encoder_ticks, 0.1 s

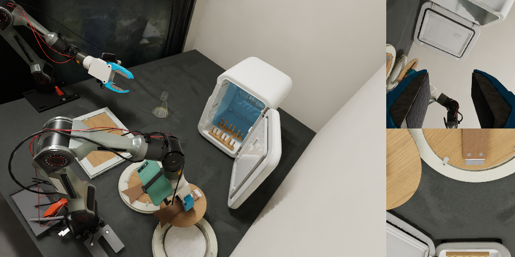R joints -34 77 -57 -5 60 -64, 304 -464 110, 37 -12 -92, -7 99 -15, 37. L joints 52 64 -20 50 -53 -14, 278 59 234, 54 -84 1, 34 23 91, 49. Camera -44 -707 863, 52 50 -69, 83 -50 27
1661,2928,1404,1994,2729,1323,37,2637,2780,1815,2617,1446,1886,49

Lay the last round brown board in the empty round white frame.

1608,2980,1372,1988,2754,1253,20,2641,2781,1820,2626,1448,1874,49
